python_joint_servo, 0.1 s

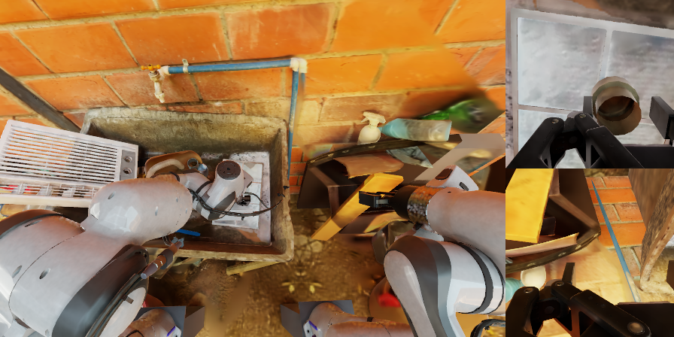R joints -4 -63 -6 -161 -3 126 -8, 347 -361 401, 48 -1 -88, 0 100 -1, 89. L joints -17 18 -13 -136 10 154 -40, 434 41 46, 1 0 -100, 0 100 0, 61. Camera 143 8 950, 46 -5 -89, -3 -100 5
right.servo_j([-0.070, -1.108, -0.108, -2.802, -0.053, 2.197, -0.146])
right.gripper.move(0.089)
left.servo_j([-0.298, 0.321, -0.234, -2.370, 0.168, 2.683, -0.691])
left.gripper.move(0.061)

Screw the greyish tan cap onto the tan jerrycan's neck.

left.servo_j([-0.300, 0.348, -0.232, -2.341, 0.168, 2.675, -0.689])
left.gripper.move(0.020)
